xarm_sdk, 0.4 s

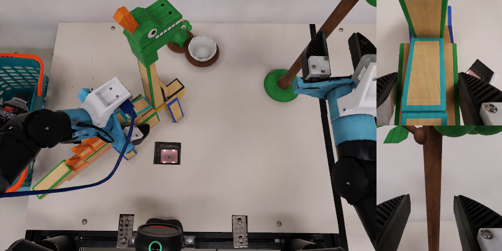R 395 -283 282, 100 -3 -7, -3 -100 1, 49. L 308 110 102, 37 -45 -81, -76 -65 1, 64. Camera 117 -22 690, 28 1 -96, 1 -100 0
right.set_servo_cartesian([395.0, -283.0, 282.1, 169.1, -86.0, 9.3])
right.set_gripper_position(446)
left.set_servo_cartesian([308.3, 110.0, 102.2, 179.5, -35.5, -49.5])
left.set_gripper_position(576)

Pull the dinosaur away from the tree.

right.set_servo_cartesian([395.1, -283.1, 282.3, 168.6, -86.0, 9.7])
right.set_gripper_position(456)
left.set_servo_cartesian([294.6, 148.6, 103.3, 180.2, -34.8, -45.0])
left.set_gripper_position(209)
